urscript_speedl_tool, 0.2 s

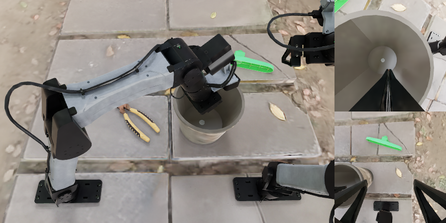R 351 408 367, -2 89 46, 100 1 3, 98. L 126 537 302, 42 91 7, 44 -13 -89, 3. Camera 712, 1 89 46, 100 -1 0

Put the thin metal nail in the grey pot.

speedl(in_tool([0.000, 0.000, 0.000, 0.00, 0.00, 0.00]), a=5) # right
rq_move(0) # right
speedl(in_tool([-0.039, -0.008, 0.132, -0.28, -0.12, -0.06]), a=5) # left
rq_move(255) # left
